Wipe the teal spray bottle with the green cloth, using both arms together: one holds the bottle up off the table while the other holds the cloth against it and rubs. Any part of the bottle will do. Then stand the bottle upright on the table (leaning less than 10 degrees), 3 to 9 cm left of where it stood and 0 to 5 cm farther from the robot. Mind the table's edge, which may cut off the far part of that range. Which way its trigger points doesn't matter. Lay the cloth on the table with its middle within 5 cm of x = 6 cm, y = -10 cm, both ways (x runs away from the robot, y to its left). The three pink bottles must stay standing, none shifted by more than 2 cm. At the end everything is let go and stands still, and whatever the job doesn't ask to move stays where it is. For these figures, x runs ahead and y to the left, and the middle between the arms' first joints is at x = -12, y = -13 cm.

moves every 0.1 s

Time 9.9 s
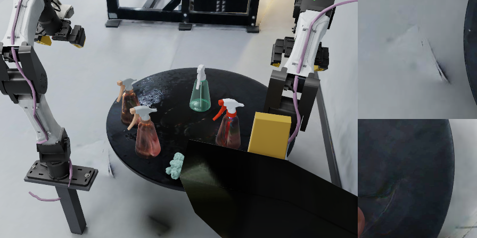C539 R579629474509588547598500480094 L403628505507588547599500484094

R492501503499500502500 L511497507501501499500
R483502507499500503500 L522495515502502499500
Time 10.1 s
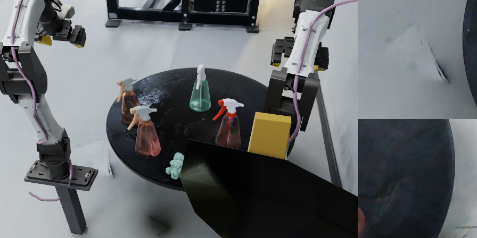C539 R578629474509588547598501480094 L405628506508588547599500483094

R473504510498500505500 L538494522505504497500
R468505511497501506500 L546491526508504496500
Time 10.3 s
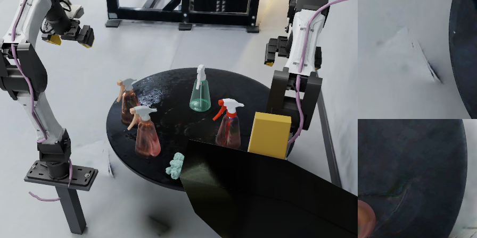C539 R573629476506588546598503483094 L412629508511588546597499478094

R462506510496503507500 L557493524513505493500
R458507509495504508500 L565495522516506491500
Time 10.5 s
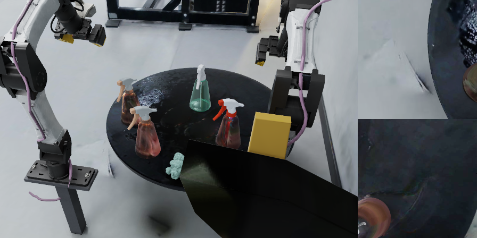C539 R566631478502589545599505484094 L422629510516586548596498471094

R453506506494505507500 L570502516518507489500
R452506503493506507500 L571503512520508488500
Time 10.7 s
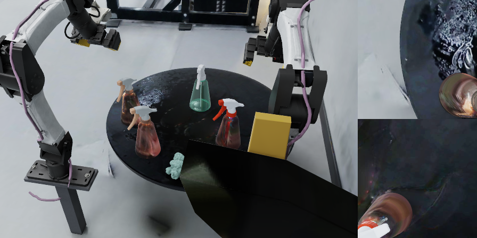C539 R559632480499590543599508485094 L431633511521585549594496466094

R451506500493507506500 L571501509523508485500
R452506497493508505500 L572498509525509484500
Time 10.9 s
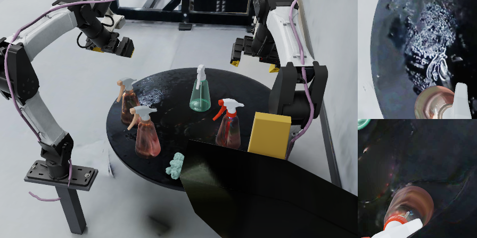C539 R547634480495592538598511486094 L446638509530579553590495456094

R453507493493508504500 L573497510526510482500
R454507490494508503500 L575496512527511481500
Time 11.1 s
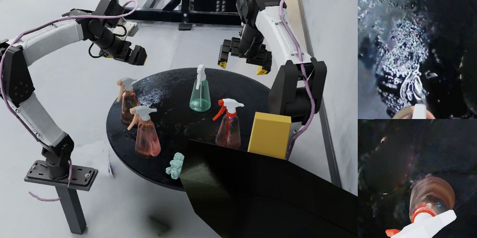C539 R540635480494593536598512485094 L454642507537575555587494451094

R455508487494508502500 L573495514527511480500
R456508485494508501500 L571493514527511479500
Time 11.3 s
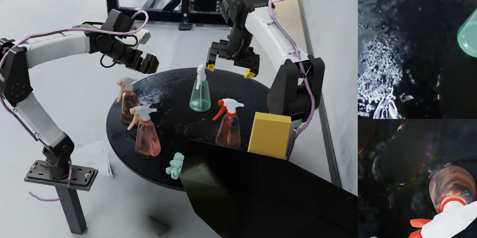C539 R529637477492594533598513485094 L467647507548565558581493441094

R458510482494509500500 L567493517527511478500
R459511480494509499500 L565497518526512479500
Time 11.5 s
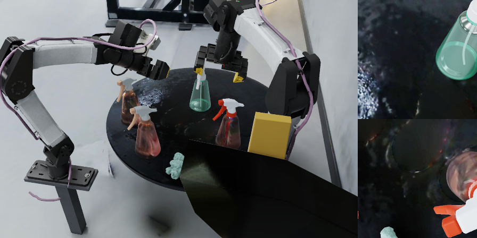C539 R521639475492595529598513484094 L477652507556557560576493436094

R461511477495509498500 L559500519524512481500
R463512474495508497500 L557500517524513481500
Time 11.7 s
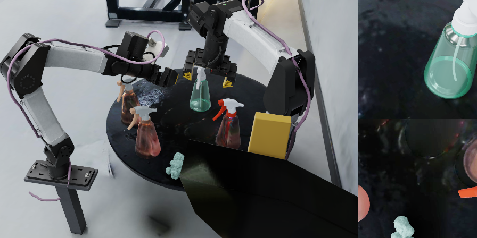C539 R513641471492596527598513483094 L484658510562550561572494431094

R466514472496508495500 L549502515523513481500
R468515470496508494500 L543505512522512482500
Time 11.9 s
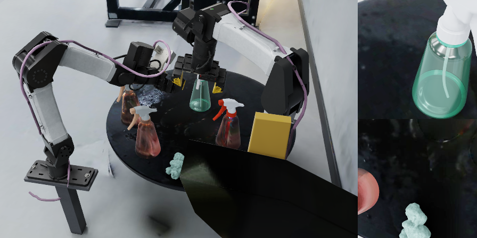C539 R505644466493597525598511482094 L491665511568543560568496427094

R473517470497508493500 L534506509519511484500
R477517471497508493500 L528504507518510485500
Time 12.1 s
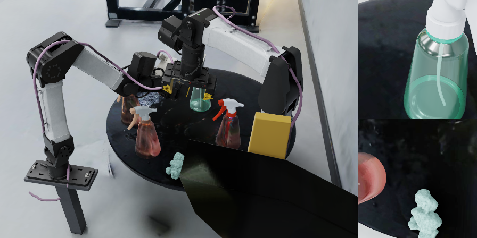C539 R499646460495597523598510482094 L495671513572537559564497424094

R484517474498508492500 L522502504516508486500
R489517475499507492500 L517504503514507487500
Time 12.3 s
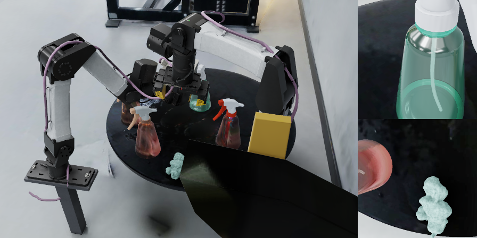C539 R494648456496597523598508481094 L497676513575533558562498421094

R494517478500506491500 L513504502512505489500
R497516481500505491500 L510505501510504490500
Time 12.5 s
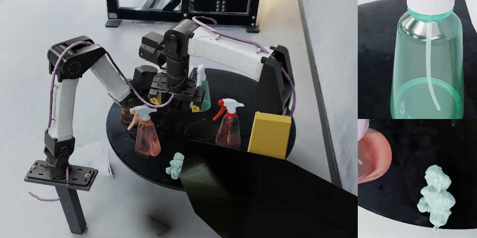C539 R491650452499598522598506480094 L499680513576529557560498420094

R499514485500505492500 L508503500509503491500
R501514487500505492500 L506504500508503492500
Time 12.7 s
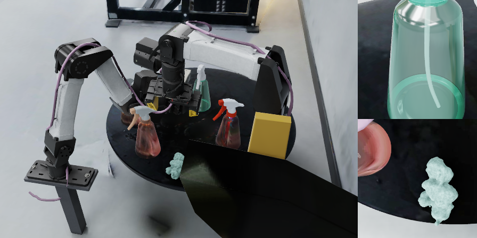C539 R490652449501598522598504479094 L499683513577527557560499420094

R504510491501504492500 L505498500507502494500
R507506496501503493500 L505491500506502494500
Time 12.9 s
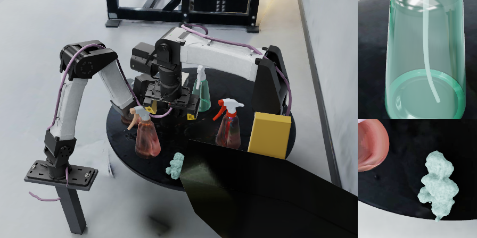C539 R489654448502598522597503478094 L499685513578526557559499420094

R509504500501503494500 L504486500505502495500
R510503501501502494500 L504487500505502495500
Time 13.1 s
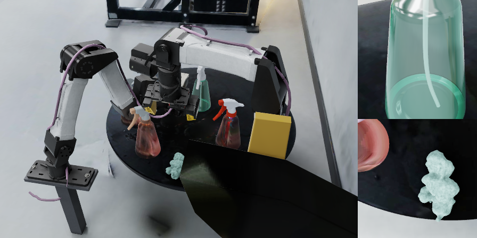C539 R489654448502598522597503477094 L499685514578524557559499420094

R510503501501502494500 L504490499504502496500
R510503501501501494500 L503490500504501496500
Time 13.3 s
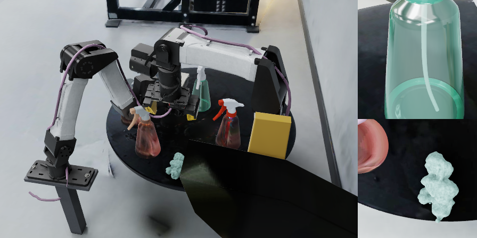C539 R489654448503597522597502476094 L500683514579522557559499419094

R509503500500501495500 L502493500503501497500
R507502499500501496500 L502497499
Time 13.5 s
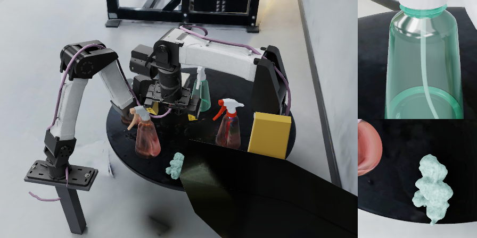C539 R490654448506597523597500476094 L500682514579520557559499419094

R504501499 L501500499
R502500500 L500502499
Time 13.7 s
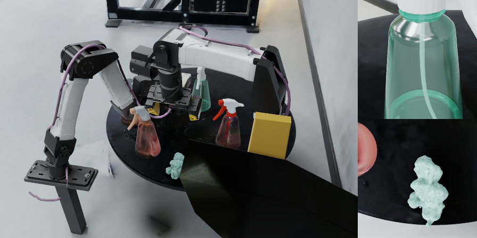C539 R491654448507597523597498475094 L500682514580519557558500419094

L500502499
L500502499
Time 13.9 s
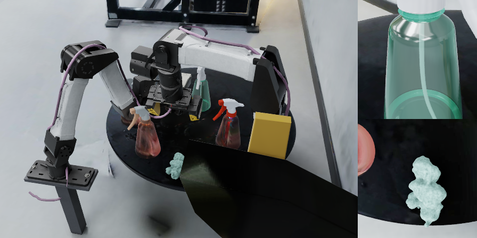C539 R491654448508597522597498475094 L500682514580519557558500419094

L500502499
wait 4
R501509497 L504503504
R503519495499499501500 L508505506501500499500
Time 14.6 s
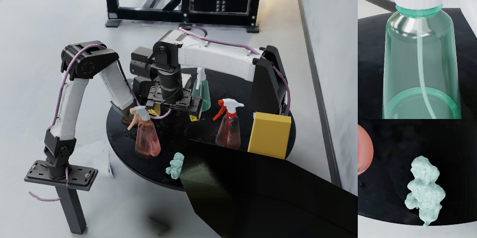C539 R492655448508597522597497475094 L500682513580519557558500419094

R504531492498498501500 L514504511502500498500
R501533492498497505500 L520498515504500495500
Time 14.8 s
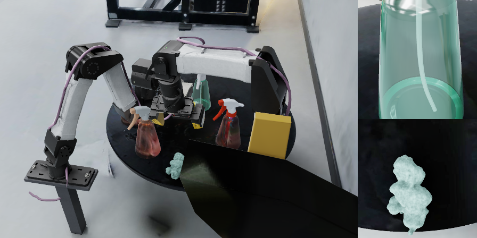C539 R495664446514597519597491476094 L502687514580522557558499419094

R497536493499496508500 L525492519506500492500
R493540493498496510500 L528489521507500490500
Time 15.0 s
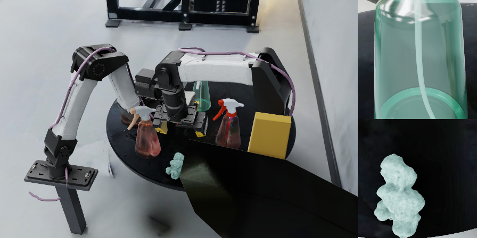C539 R497671444515597518597490476094 L506688517580518557558500418094

R490540495498495510500 L526490520507500491500
R487537497498495511500 L524489518506500491500
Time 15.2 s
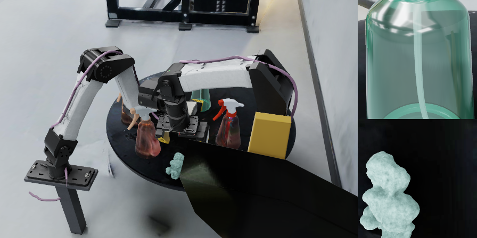C539 R498677443515597517597489477094 L509689519581516557558500418094

R485530500499496511500 L520487515505500493500
R485526501500497510500 L518487514504500494500
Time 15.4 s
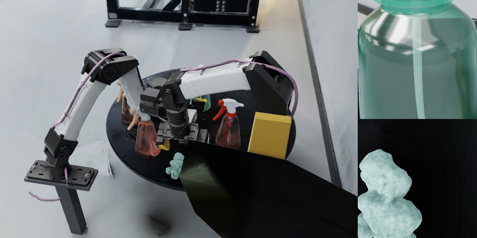C539 R498683442513598516597490479094 L512689522581512557557500418094

R485521502500497510500 L516488512502500496500
R486521501500497508500 L514490511502500497500
